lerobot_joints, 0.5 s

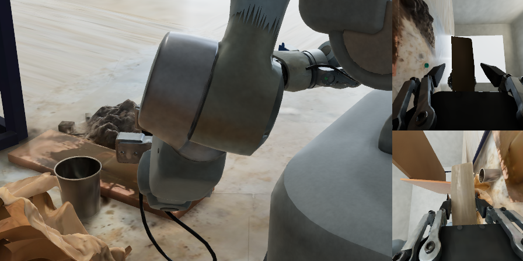R joints -66 43 -31 85 108 -6 -47, 287 -23 225, 50 87 0, 0 0 -100, 53. L joints 71 -48 19 -84 -103 12 43, 305 4 225, 50 -87 0, 0 0 100, 82. Camera -318 885 697, 51 -73 -46, -82 -57 0
{"right_j1.pos": -65.7, "right_j2.pos": 42.7, "right_j3.pos": -30.7, "right_j4.pos": 85.1, "right_j5.pos": 108.3, "right_j6.pos": -6.3, "right_j7.pos": -47.4, "right_grip.pos": 53, "left_j1.pos": 71.4, "left_j2.pos": -48.3, "left_j3.pos": 18.8, "left_j4.pos": -84.4, "left_j5.pos": -102.7, "left_j6.pos": 11.9, "left_j7.pos": 43.2, "left_grip.pos": 80}

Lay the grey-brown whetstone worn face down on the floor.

{"right_j1.pos": -65.7, "right_j2.pos": 42.7, "right_j3.pos": -30.7, "right_j4.pos": 85.1, "right_j5.pos": 108.3, "right_j6.pos": -6.3, "right_j7.pos": -47.4, "right_grip.pos": 30, "left_j1.pos": 69.6, "left_j2.pos": -50.7, "left_j3.pos": 19.3, "left_j4.pos": -83.9, "left_j5.pos": -102.3, "left_j6.pos": 12.1, "left_j7.pos": 41.1, "left_grip.pos": 81}
